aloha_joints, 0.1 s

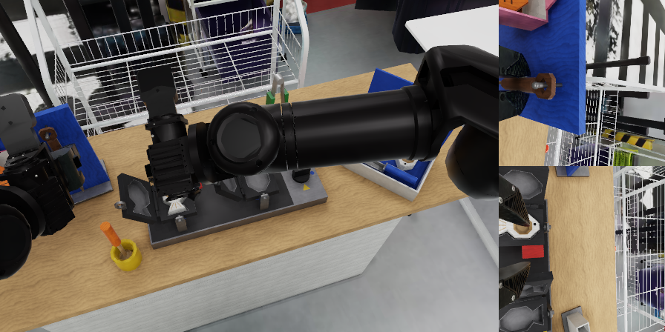R joints -97 -9 100 -83 -154 7 -77, 557 72 262, 53 -5 -85, -6 -100 2, 48. L joints 56 136 33 -105 136 -8 39, 655 278 266, 79 10 -60, 12 -99 0, 16. Camera 155 77 835, 53 -17 -83, -30 -95 0
[0.973, 2.374, 0.576, -1.829, 2.373, -0.142, 0.686, 0.17, -1.690, -0.152, 1.739, -1.456, -2.682, 0.119, -1.349, 0.51]

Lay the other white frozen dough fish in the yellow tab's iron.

[0.973, 2.374, 0.576, -1.829, 2.373, -0.141, 0.686, 0.00, -1.702, -0.204, 1.725, -1.518, -2.693, 0.090, -1.377, 0.50]
